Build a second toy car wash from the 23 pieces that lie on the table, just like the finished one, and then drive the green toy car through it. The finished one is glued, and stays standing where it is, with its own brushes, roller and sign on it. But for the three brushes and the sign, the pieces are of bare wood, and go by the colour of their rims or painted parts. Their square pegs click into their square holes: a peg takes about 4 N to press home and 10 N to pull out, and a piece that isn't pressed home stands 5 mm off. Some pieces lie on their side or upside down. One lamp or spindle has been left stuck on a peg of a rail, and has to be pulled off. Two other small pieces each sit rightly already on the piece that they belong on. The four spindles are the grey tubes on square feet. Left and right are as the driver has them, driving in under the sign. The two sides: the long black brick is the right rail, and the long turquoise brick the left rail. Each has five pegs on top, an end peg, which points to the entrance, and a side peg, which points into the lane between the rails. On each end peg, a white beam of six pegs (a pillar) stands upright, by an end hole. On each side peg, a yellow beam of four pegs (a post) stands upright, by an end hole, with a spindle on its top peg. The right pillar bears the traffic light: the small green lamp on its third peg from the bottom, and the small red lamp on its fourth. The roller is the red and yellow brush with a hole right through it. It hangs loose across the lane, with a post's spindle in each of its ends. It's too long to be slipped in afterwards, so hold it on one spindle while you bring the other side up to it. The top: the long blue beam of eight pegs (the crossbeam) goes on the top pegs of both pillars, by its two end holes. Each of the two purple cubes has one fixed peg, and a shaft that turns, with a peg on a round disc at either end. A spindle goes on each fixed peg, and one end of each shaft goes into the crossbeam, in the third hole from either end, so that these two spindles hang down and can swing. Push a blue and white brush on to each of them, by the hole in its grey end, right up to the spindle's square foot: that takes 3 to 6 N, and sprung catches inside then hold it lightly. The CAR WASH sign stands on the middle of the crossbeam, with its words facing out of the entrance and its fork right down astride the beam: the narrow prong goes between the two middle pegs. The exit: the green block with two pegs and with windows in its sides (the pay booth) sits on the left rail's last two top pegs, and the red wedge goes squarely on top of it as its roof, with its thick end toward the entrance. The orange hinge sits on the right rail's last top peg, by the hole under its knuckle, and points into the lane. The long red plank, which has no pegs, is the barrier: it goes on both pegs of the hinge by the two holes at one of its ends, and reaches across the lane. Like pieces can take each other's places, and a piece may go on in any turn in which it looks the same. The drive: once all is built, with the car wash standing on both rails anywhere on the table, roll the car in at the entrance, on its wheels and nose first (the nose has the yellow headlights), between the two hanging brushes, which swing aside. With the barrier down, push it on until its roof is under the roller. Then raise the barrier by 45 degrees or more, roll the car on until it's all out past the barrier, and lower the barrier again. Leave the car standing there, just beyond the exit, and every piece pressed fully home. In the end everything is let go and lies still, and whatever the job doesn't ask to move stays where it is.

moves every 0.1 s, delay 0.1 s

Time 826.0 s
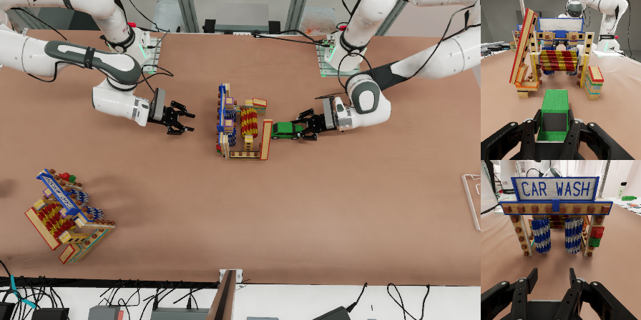C571 R452712363587550499499500400060e309624406 L554721362408540499499499600050e686622410

L511502501499501497490
L508501501500501497490
L506501500
L505501500
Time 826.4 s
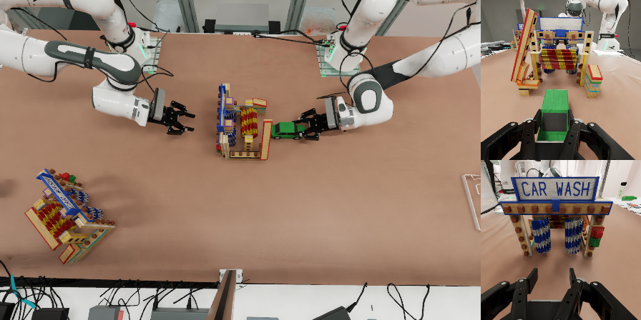C571 R452712363587550499499500400060e309624406 L555721362408540499499499600050e686620411

L505501500
L505501500
L504501500
L503501500
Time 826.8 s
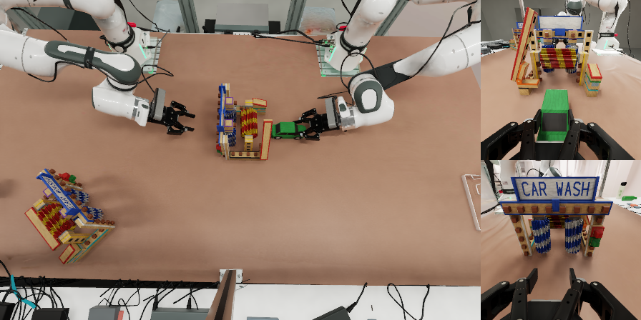C571 R452712363587550499499500400060e309624406 L556721362409542500500499600050e686619412

hold
hold
hold
hold
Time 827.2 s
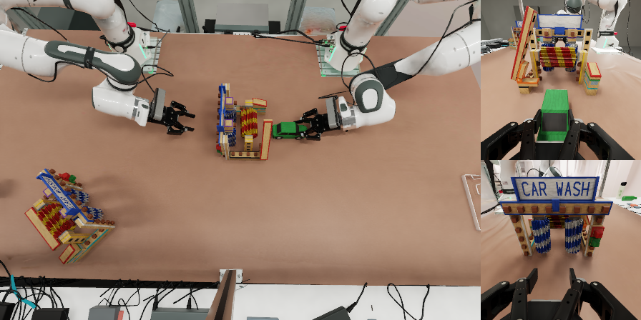C571 R452712363587550499499500400060e309624406 L557721363409543500500499600050e686618412

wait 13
L499500499500500500525
L499500499500500500525
L499500499500500500525
L499500499499500500519
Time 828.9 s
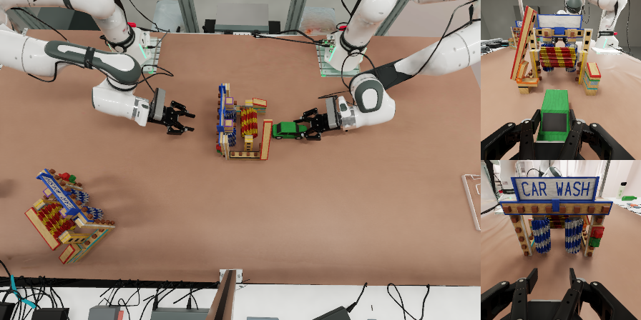C571 R452712363587550499499500400060e309624406 L556721363409542501500499600068e686618412

L499501498499500500507
L500501498
L500501498
L500501498
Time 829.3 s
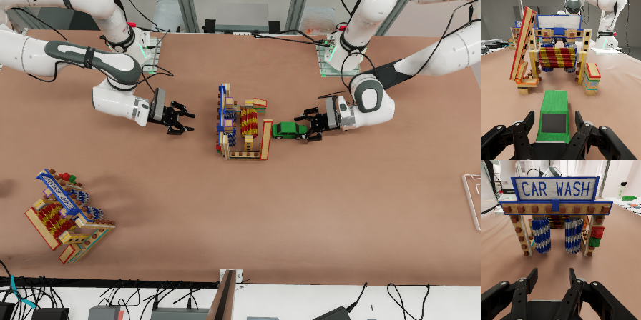C571 R452712363587550499499500400060e309624406 L556721363409542501500499600075e686618412

L501501498
L500501498
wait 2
L500485499
L500470499
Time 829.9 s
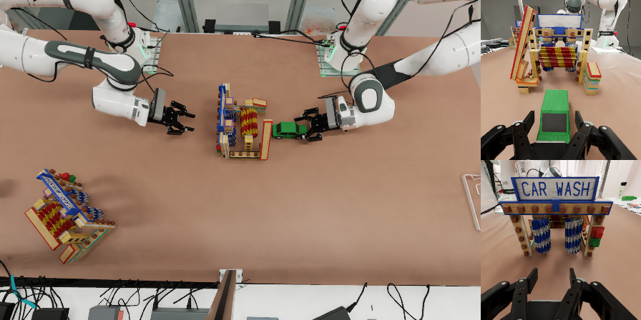C571 R452712363587550499499500400060e309624406 L556721363409543500500500600075e686617412

L495453493499502497500
L492441491500505492500
L487439488500508487500
L484442488501510483500
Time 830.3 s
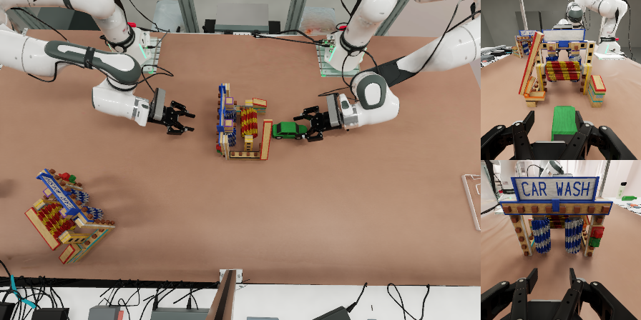C571 R452712363587550499499500400060e309624406 L551706357409541500501503600075e682610414

L482447484500511480500
L480450479500512479500
L478450475499512480460
L477449472499511480460e423441516
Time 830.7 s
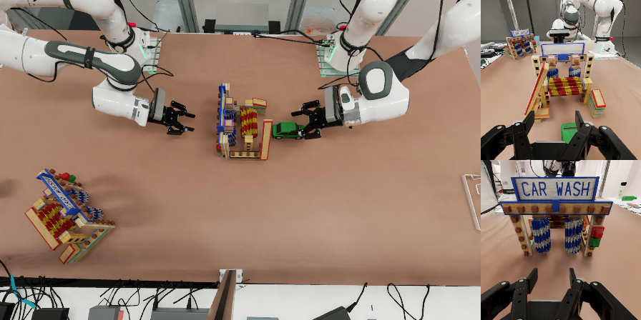C571 R452712363587550499499500400060e309624406 L544689351416553509512503599075e667590416

L477448471499510482460
L478447472499509483460
L480456476500508486460
L482465479500507488465
